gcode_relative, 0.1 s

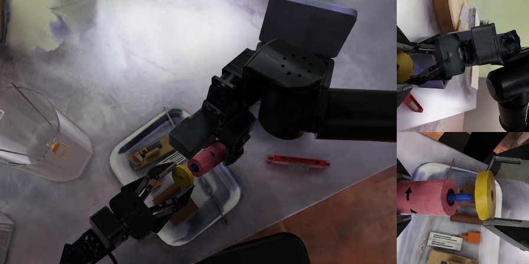R 335 -51 102, -35 20 -91, 82 53 -20, 43. L 294 37 175, 41 -89 -18, -91 -42 0, 41. Camera 206 25 1006, 19 -5 -98, -26 -97 0

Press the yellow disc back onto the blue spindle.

T1 G91 G1 X0.0 Y0.0 Z0.0 A0.0 B0.0 C0.0 S0.0
T2 G91 G1 X1.3 Y-2.2 Z-2.1 A0.0 B0.0 C0.0 S0.0
